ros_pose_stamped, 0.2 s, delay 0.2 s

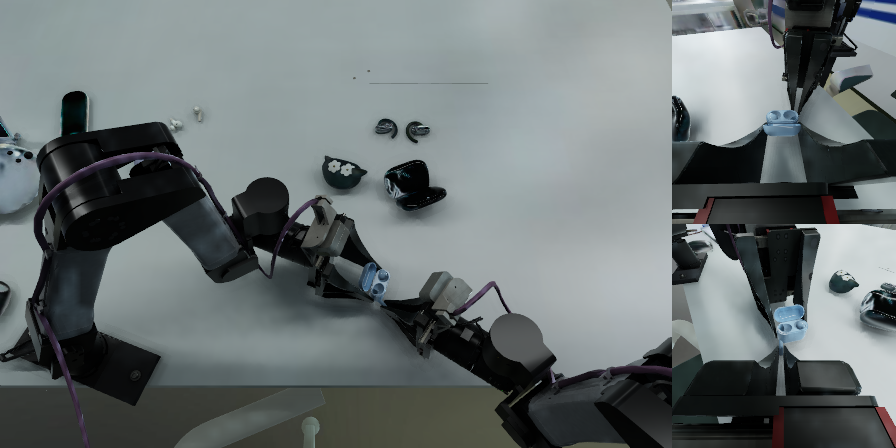R 218 0 27, 26 95 -15, 96 -27 -1, 7. L 243 36 37, -3 -100 -8, -100 3 1, 45. Camera 4 2 706, 42 16 -89, 35 -94 -1
right_pose: {position: {x: 0.2183, y: 0.0004, z: 0.0266}, orientation: {x: -0.606, y: -0.457, z: -0.516, w: 0.396}}
right_gripper: {position: 0.0066}
left_pose: {position: {x: 0.2428, y: 0.0362, z: 0.0370}, orientation: {x: 0.512, y: -0.526, z: 0.471, w: 0.489}}
left_gripper: {position: 0.0453}

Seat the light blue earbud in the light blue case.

right_pose: {position: {x: 0.2225, y: 0.0043, z: 0.0210}, orientation: {x: -0.611, y: -0.457, z: -0.516, w: 0.391}}
right_gripper: {position: 0.0000}
left_pose: {position: {x: 0.2472, y: 0.0371, z: 0.0310}, orientation: {x: 0.525, y: -0.520, z: 0.471, w: 0.483}}
left_gripper: {position: 0.0278}
